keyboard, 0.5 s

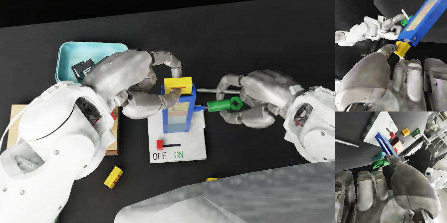R 111 724 246, -61 79 -5, 8 0 -100, 15, tips -42 -84 194, -42 -109 196, -24 -79 96, -4 -83 91, 16 -88 80. L 17 582 237, 74 67 8, -12 0 99, 13, tips -41 83 193, -41 105 194, -25 76 99, -5 79 94, 14 82 84. Camera 871, 0 95 31, 100 0 0

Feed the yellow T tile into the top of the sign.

R> x6 L> f7 x5
